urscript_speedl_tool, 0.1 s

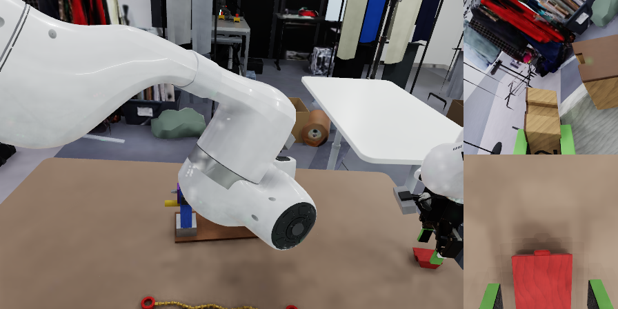R 509 554 570, 0 100 1, 10 -1 100, 64. L -19 330 624, -33 19 93, 67 74 9, 24. Camera 593, 3 49 87, 100 -6 0

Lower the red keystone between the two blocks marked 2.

speedl(in_tool([-0.004, 0.000, 0.026, 0.00, 0.00, 0.00]), a=5) # right
rq_move(68) # right
speedl(in_tool([0.000, 0.000, 0.000, 0.00, 0.00, 0.00]), a=5) # left
rq_move(255) # left
